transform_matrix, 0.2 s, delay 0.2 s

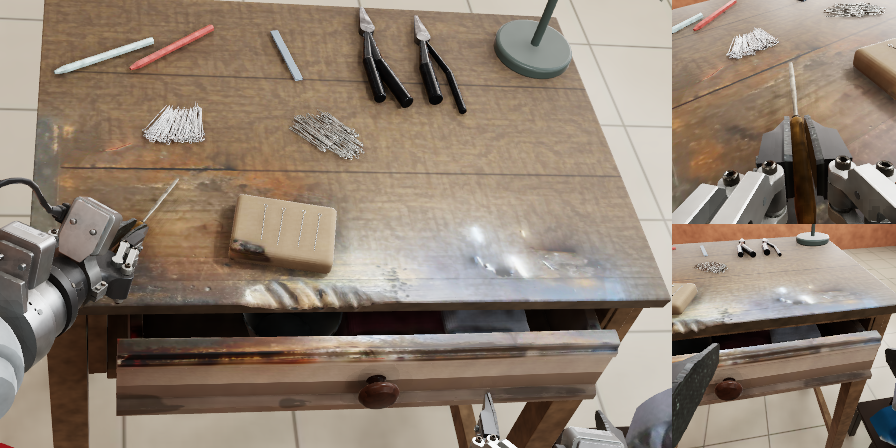R 540 -206 96, 94 15 -30, 15 -99 -1, 100. L 667 203 25, 89 -18 -42, -21 -98 -1, 9. Camera 3 3 862, 66 1 -75, 20 -97 17
right matrix: 0.294 0.154 0.943 0.540 0.035 -0.988 0.150 -0.206 0.955 -0.011 -0.296 0.096; gripper: 0.100
left matrix: 0.409 -0.205 0.889 0.667 -0.093 -0.979 -0.183 0.203 0.908 -0.008 -0.420 0.025; gripper: 0.009

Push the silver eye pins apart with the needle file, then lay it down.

left matrix: 0.412 -0.208 0.887 0.666 -0.094 -0.978 -0.185 0.203 0.906 -0.007 -0.423 0.010; gripper: 0.000
